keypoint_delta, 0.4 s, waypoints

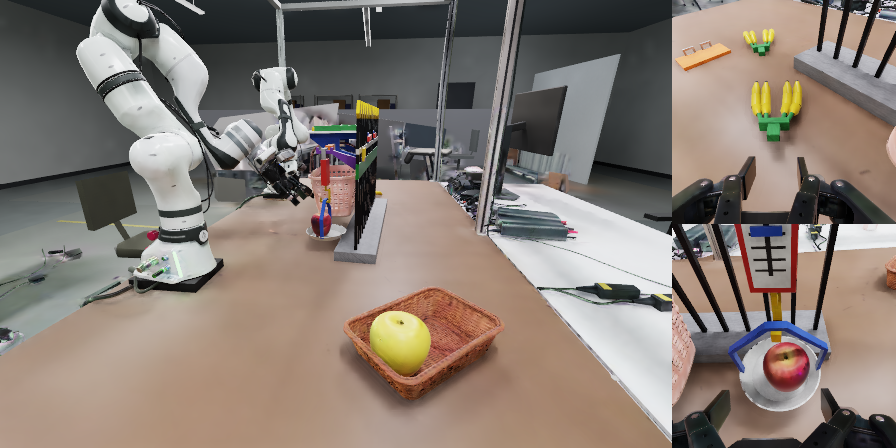R -123 281 1097, 70 70 -14, -19 0 -98, 88. L -130 361 1540, 61 63 47, 61 0 -79, 45. Camera 454, 0 32 95, 100 0 0

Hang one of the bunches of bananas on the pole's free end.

R500500500501500504499500495 L503516515507492501502491508
